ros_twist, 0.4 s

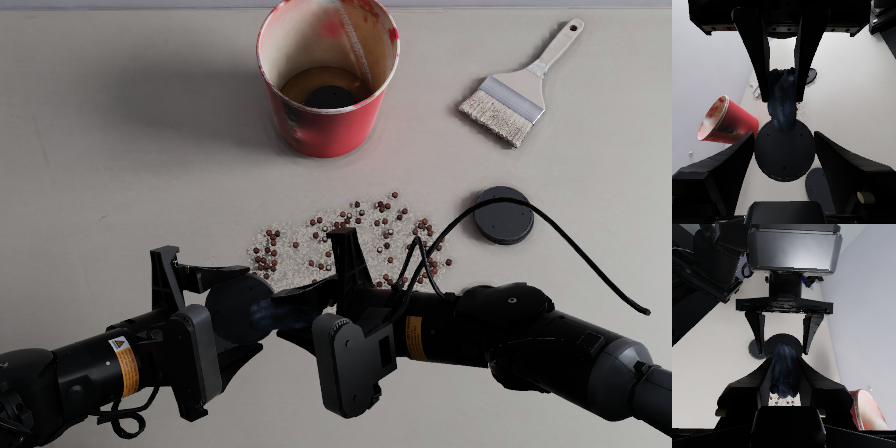R 192 40 190, 22 85 -49, 80 13 58, 27. L 204 90 157, 47 -72 -52, -81 -12 -57, 73. Camera -2 -8 850, 40 1 -92, 0 -100 -1

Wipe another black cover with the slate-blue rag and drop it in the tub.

right_twist: {linear: {x: 0.018, y: 0.021, z: -0.025}, angular: {x: 0.02, y: 0.02, z: -0.01}}
right_gripper: {position: 0.000}
left_twist: {linear: {x: -0.001, y: -0.001, z: 0.001}, angular: {x: 0.00, y: 0.00, z: 0.00}}
left_gripper: {position: 0.032}
